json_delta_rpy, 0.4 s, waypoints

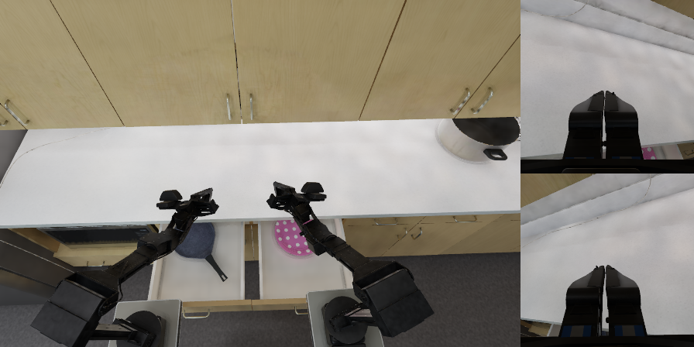R 410 -128 330, 89 36 -27, 21 -87 -45, 0. L 409 97 317, 87 -39 -30, -25 -87 43, 0. Camera -86 -48 1179, 54 -3 -84, -7 -100 -1

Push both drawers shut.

{"right": {"position": {"x": -134.2, "y": 4.8, "z": -109.3}, "rotation": {"roll": -3.5, "pitch": 21.4, "yaw": -3.3}}, "left": {"position": {"x": -132.4, "y": 1.7, "z": -104.0}, "rotation": {"roll": 6.5, "pitch": 20.3, "yaw": 4.0}}}
